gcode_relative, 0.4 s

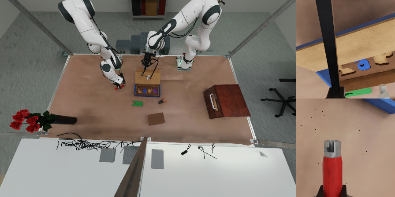R 416 -319 133, 3 0 -100, 92 40 3, 23. L 210 -21 212, 54 -22 -81, 39 92 1, 9. Camera 854 35 1063, -31 -2 -95, -2 100 -1

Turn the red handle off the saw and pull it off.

T1 G91 G1 X29.2 Y-22.1 Z-27.5 A-0.1 B0.5 C7.3 S0.0
T2 G91 G1 X0.0 Y0.0 Z0.0 A0.0 B0.0 C0.0 S0.1
